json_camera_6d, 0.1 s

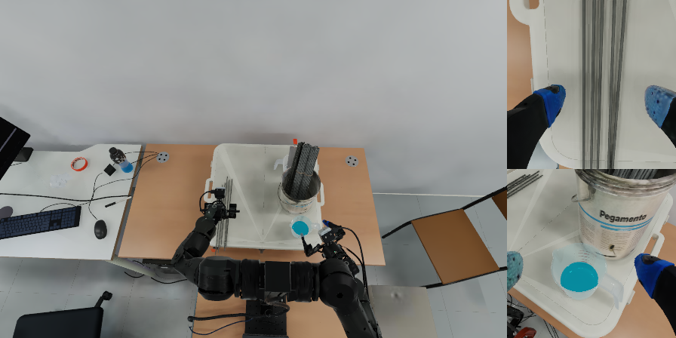R 230 229 1060, -41 -53 74, 87 -47 15, 93. L -139 184 1235, 3 10 99, 100 3 -4, 67. Camera 1240, -1 -47 -88
{"right": {"position": [0.230, 0.229, 1.060], "rotation": [-0.264, -0.709, -0.654, 0.871, -0.466, 0.153], "gripper": 0.093}, "left": {"position": [-0.139, 0.184, 1.235], "rotation": [0.035, -0.994, 0.102, 0.999, 0.032, -0.037], "gripper": 0.067}}

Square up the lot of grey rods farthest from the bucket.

{"right": {"position": [0.230, 0.229, 1.060], "rotation": [-0.264, -0.709, -0.654, 0.871, -0.466, 0.153], "gripper": 0.093}, "left": {"position": [-0.138, 0.188, 1.245], "rotation": [0.035, -0.991, 0.130, 0.999, 0.031, -0.036], "gripper": 0.068}}
